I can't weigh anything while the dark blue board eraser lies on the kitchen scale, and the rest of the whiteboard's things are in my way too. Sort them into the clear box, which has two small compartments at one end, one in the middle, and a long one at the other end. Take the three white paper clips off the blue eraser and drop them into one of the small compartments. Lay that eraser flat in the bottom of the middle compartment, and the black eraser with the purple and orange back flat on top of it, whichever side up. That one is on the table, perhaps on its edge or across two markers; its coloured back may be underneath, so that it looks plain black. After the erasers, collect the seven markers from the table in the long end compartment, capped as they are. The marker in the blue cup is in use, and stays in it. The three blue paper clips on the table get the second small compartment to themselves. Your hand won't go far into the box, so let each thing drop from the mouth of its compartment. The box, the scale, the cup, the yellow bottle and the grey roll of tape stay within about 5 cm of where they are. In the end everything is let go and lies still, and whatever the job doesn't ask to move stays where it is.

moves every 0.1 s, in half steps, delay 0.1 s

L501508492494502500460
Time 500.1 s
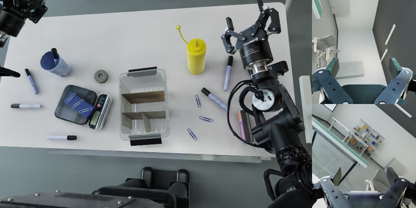C573 R536646350485494599578438508087e550623231 L401613367559484580491401487088e353609257

L501516484490502499460
L498534466480504497460
L499548452470506498471
L498532466480504499483
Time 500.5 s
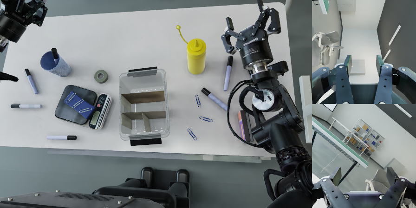C573 R536646350485494599578438508087e550623231 L402620361561495579490401502037e348608253

L496530466480502499492
L499542456470502498500
L499538460476504500500
L497536460478504499500
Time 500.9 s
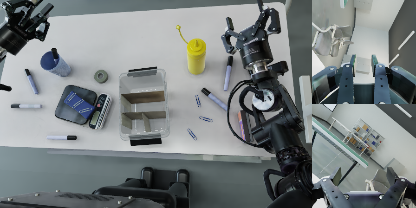C573 R536646350485494599578438508087e550623231 L402627354563507577489402518030e342606247

L499546452470502498500
L499540460476502500500
L499540460476502500500
L499548452468502500500
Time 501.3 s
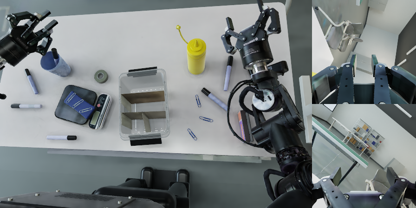C573 R536646350485494599578438508087e550623231 L403635346564520574488407536030e338604243

L499540460476502500500
L499538460476500500500
L501548452468500500500
L501538460476500500500
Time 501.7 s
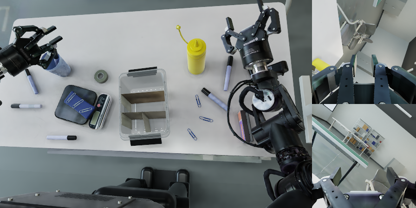C573 R536646350485494599578438508087e550623231 L403644337565535568488417554030e336601240

L499536460476500500500
L501548450468500500500
L499538460476500502500
L499538462476498502500
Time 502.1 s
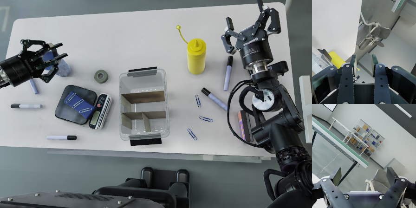C573 R536646350485494599578438508087e550623231 L403651329565546561488428568030e334599239

L501548452470496500500
L503538460476498500500
L501538460476498502500
L501546452470496502500
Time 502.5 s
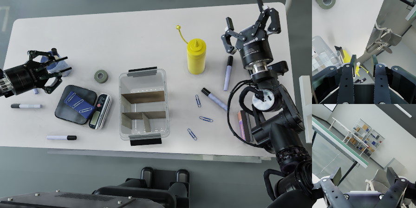C573 R536646350485494599578438508087e550623231 L403660321563557553486441580030e334599238

L501536460476498500500
L501536460476498502500
L501546452468496502500
L505536460476498502500
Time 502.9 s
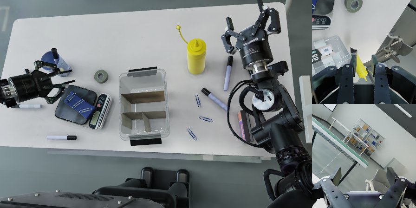C573 R536646350485494599578438508087e550623231 L403669312561567541484459590030e334599238

L505534462476496502500
L507544451470494502500
L507536459476498502500
L507534461478498501500e507496514
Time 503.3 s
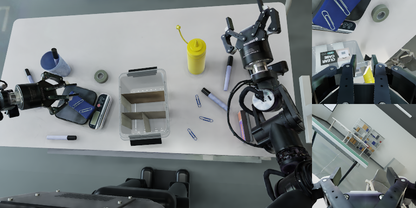C573 R536646350485494599578438508087e550623231 L404676303559575531482475595030e334599239

L503538460474494504500e507494516
L504534464476494504500
L506526472482498501500
L504524476486498503500
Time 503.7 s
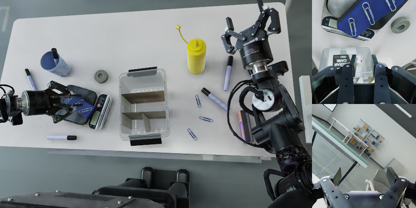C573 R536646350485494599578438508087e550623231 L404683296556580520479490597030e336600241

L503522482488498503500
L505516486490498501500
L503514488492498501500e505492514
L503512488494498500500e505488514
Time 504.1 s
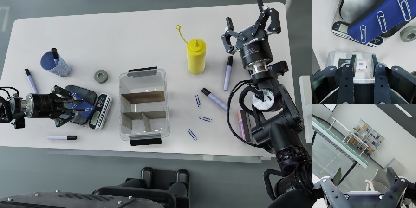C573 R536646350485494599578438508087e550623231 L405687292555582515477497597030e337600242

L500504498
L500506500
L500510496496500500500
L501514492
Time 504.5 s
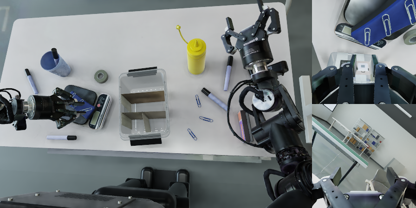C573 R536646350485494599578438508087e550623231 L404688292555583514477499597030e337599243

L504510494
L502504498e503494508
Le503492508
L500498504
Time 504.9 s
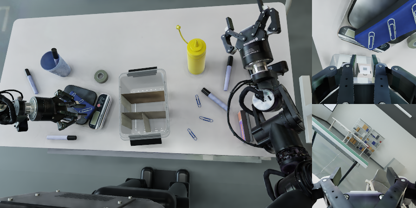C573 R536646350485494599578438508087e550623231 L405690291555583513477500597030e338600244

hold
hold
hold
L498506502
L496510504
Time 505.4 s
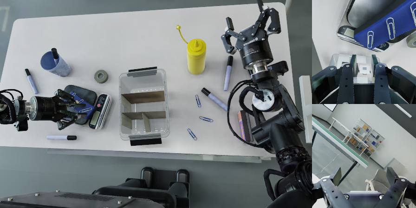C573 R536646350485494599578438508087e550623231 L404690291555583514477499597030e338599245

L498512502
L500514498
L500516498
L500512498e507496512
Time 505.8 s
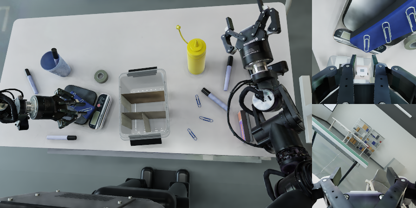C573 R536646350485494599578438508087e550623231 L404692293554583514476499597030e339600245

L500512498e507494514
L498510506
L500510504
L500512500
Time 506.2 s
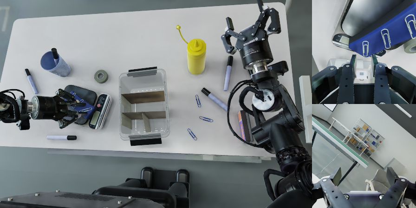C573 R536646350485494599578438508087e550623231 L403694293554583514476499597030e340600247

L500514500
L500512498
L502510496
L502508496e507494512
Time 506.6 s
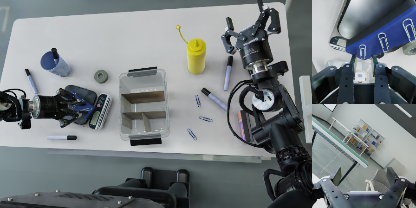C573 R536646350485494599578438508087e550623231 L402696294555583514476499597030e340601248

L500508496e507492514
L502504504
L502504504
L502504500
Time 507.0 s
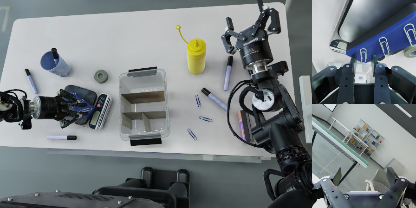C573 R536646350485494599578438508087e550623231 L402697294555583514477499597030e341601249

L500506500
L500500500
L500500500
hold
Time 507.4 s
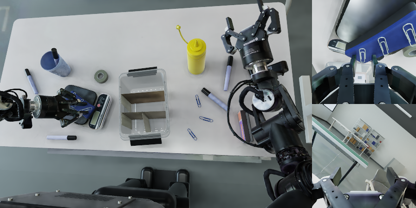C573 R536646350485494599578438508087e550623231 L402697294555583514477499597030e341601249

hold
L500502498
L500504498
L500504498
hold
